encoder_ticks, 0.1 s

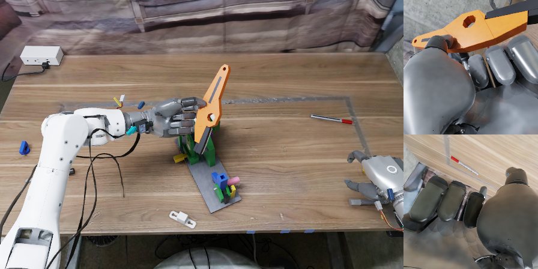R joints -128 -73 28 -119 -23 -14 -28, 433 -388 113, 49 9 -87, -86 22 -46, 44, tips -46 -134 237, -44 -190 237, -14 -141 137, 7 -140 130, 21 -146 122. L joints 32 25 11 -92 -57 66 -21, 550 4 266, -20 -90 38, 26 -42 -87, 13, tips -55 158 216, -56 179 216, -25 149 131, -6 151 126, 10 156 118. Camera 37 28 877, 57 -1 -82, -3 -100 0
594,1222,2365,697,1786,1885,1729,44,-46,-134,237,-44,-190,237,-14,-141,137,7,-140,130,21,-146,122,2416,2330,2177,1006,1400,2795,1805,13,-55,158,216,-56,179,216,-25,149,131,-6,151,126,10,156,118

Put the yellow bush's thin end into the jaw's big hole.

626,1233,2395,749,1849,1959,1817,46,-46,-135,237,-44,-190,237,-14,-141,137,7,-140,130,21,-146,122,2428,2315,2145,947,1314,2855,1980,0,-55,158,216,-56,180,216,-25,149,131,-6,151,126,10,156,118
